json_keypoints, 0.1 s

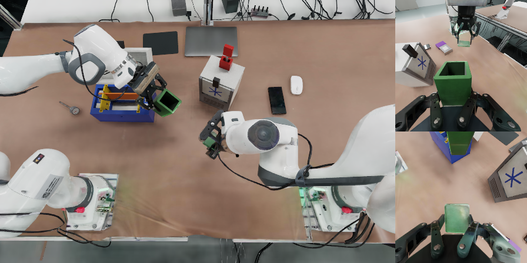R 186 -20 177, 20 25 -95, 80 -60 1, 65. L 345 188 215, -30 -55 -78, -88 48 -1, 65. Camera -16 32 933, 31 2 -95, 0 -100 -2
{"right": {"points": [162.8, -50.3, 290.9, 152.6, 4.8, 176.7, 220.4, -45.7, 177.5]}, "left": {"points": [380.8, 254.3, 307.8, 307.5, 208.3, 214.4, 382.1, 167.2, 214.9]}}

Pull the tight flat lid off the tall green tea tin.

{"right": {"points": [145.7, -52.3, 262.8, 149.0, -17.4, 146.0, 182.6, -45.4, 146.8]}, "left": {"points": [380.9, 254.3, 307.9, 324.9, 198.9, 214.5, 365.1, 176.7, 214.8]}}
